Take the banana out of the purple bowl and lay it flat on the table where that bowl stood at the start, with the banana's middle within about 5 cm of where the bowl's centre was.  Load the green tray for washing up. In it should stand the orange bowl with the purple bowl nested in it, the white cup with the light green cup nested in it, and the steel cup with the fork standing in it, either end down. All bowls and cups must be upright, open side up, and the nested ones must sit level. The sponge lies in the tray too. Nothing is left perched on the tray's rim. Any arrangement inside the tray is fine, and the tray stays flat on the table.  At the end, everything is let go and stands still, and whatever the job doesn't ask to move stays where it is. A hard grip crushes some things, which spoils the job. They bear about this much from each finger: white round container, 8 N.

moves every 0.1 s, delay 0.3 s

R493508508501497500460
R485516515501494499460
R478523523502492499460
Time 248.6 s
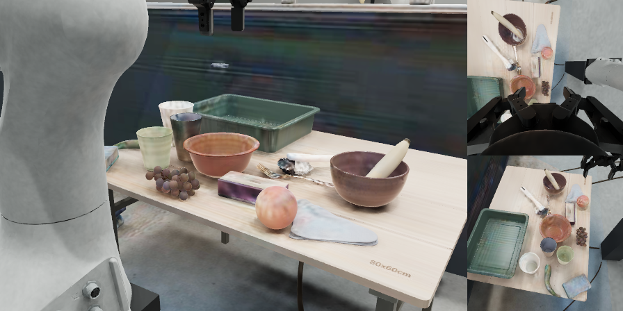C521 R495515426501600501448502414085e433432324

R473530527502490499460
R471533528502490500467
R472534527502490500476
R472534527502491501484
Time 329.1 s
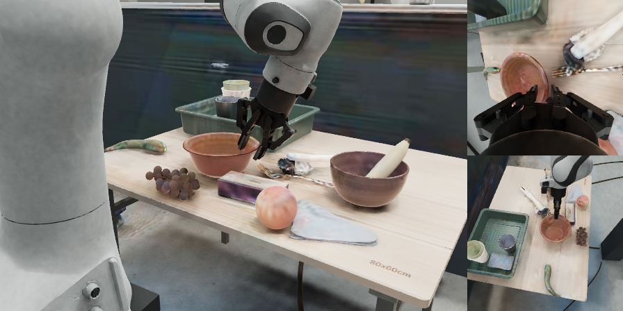C521 R508576460464591521578542454032e479434385

R499507505
R499506505
R500505505
R500505504
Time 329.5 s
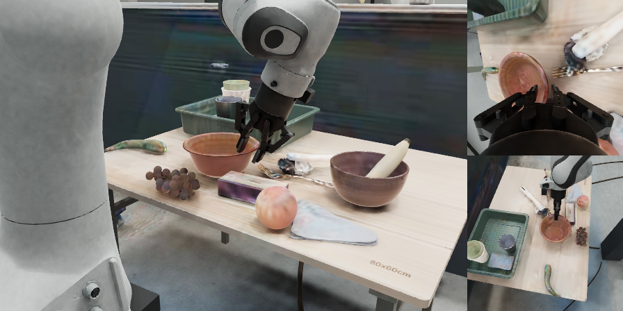C521 R507578460464591521578542454032e480435386

R501503504
R502502504
R502500503
R501499501
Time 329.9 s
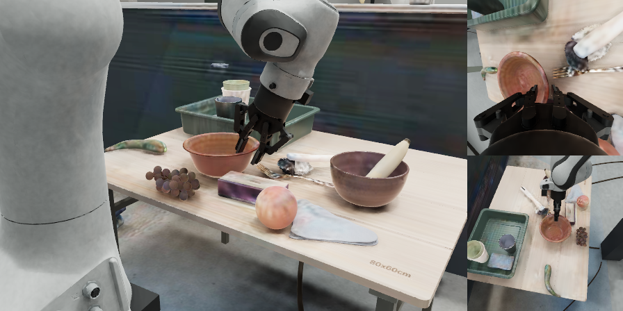C521 R507579461464591521578542454032e480436386

R501499500
hold
hold
hold
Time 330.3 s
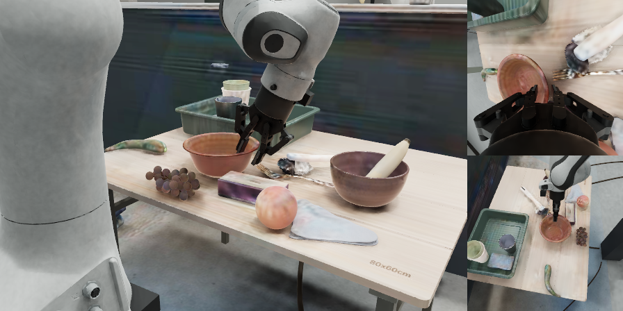C521 R507580462463591521578542454032e481436387

hold
hold
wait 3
R498499499500500500468
R499499499500500500468
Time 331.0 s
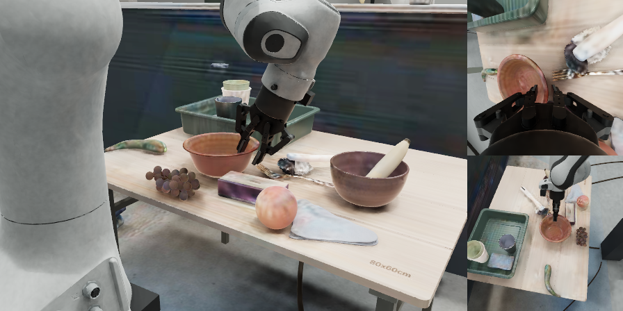C521 R507580462464591521578542454032e481436387

R499499499500500500470
R499500499500500500479
R499500499500500500488
R500500498500500500490
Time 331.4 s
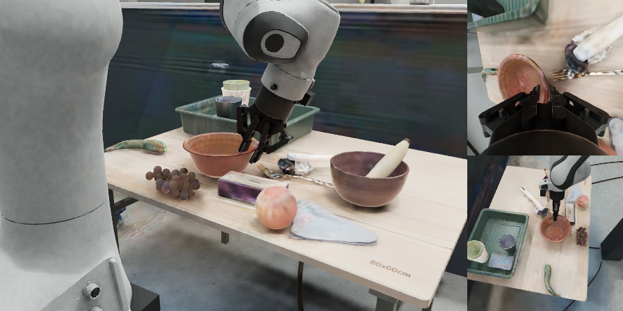C521 R507580462463591521578542454021e481436387

R500500498500500500491
R500500498500500500491
hold
hold
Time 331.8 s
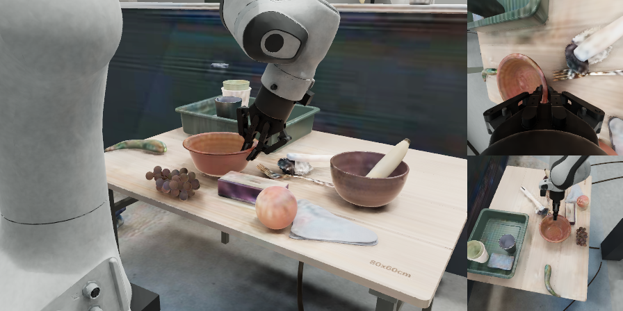C521 R507580462463591522578543454009e481436387

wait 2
R500489500
R500479500
R501469504500503500491
R501462506499506500491
R504449514499515500491
R505440522498521501491
R506439530498525501491
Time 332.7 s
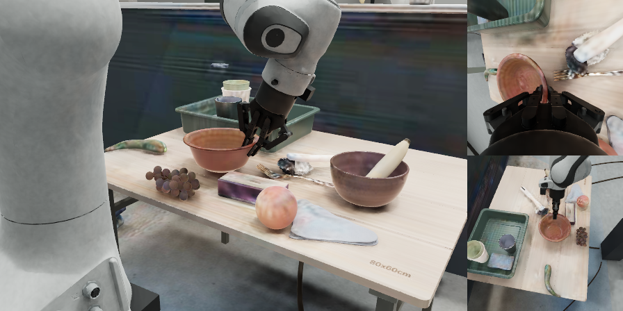C521 R508576463464590523578543454009e479435385

R506441537499527501491
R506453540499526501491
R507464541499524502491
R509475543499523502491
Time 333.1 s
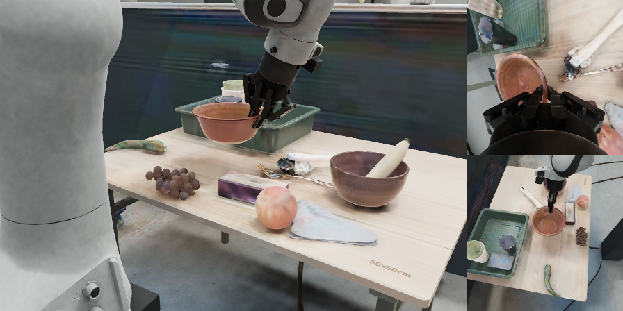C521 R510563467468591528570542443009e473431381

R512483545499522501491
R515489547499522500491
R516494550499521500491
R518498551498520500491
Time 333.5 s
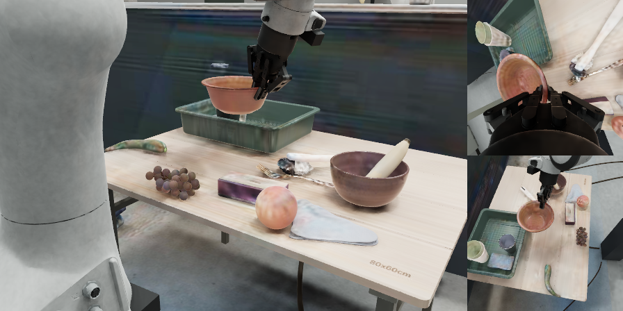C521 R512549479475590535553543427009e469429379

R519500553498520500491
R520502553498520499491
R521504554499521499491
R521509554499521499491
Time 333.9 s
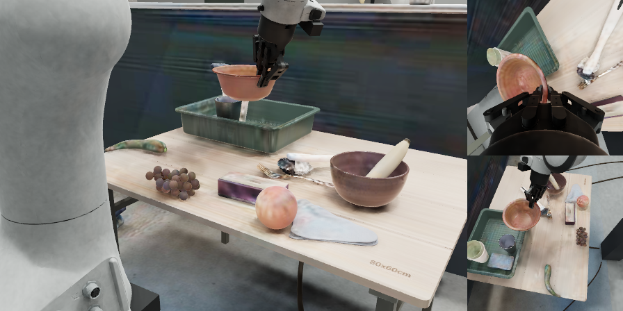C521 R515545491482590540537544418009e470431382

R520513553499522499491
R520520551499522499491
R519526549499522499491
R515522537499516499491
